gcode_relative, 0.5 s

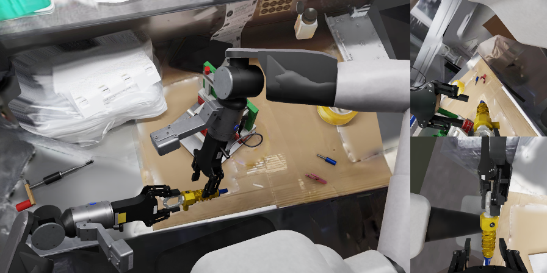R 276 9 219, -45 42 -79, 89 14 -44, 44. L 264 79 196, -6 -92 -39, -67 33 -67, 32. Camera 108 61 1099, 29 -10 -95, -34 -94 0

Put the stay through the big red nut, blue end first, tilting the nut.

T1 G91 G1 X-0.4 Y0.4 Z0.1 A0.1 B0.1 C0.0 S43.9
T2 G91 G1 X25.8 Y16.3 Z-4.3 A1.0 B34.3 C20.9 S0.0
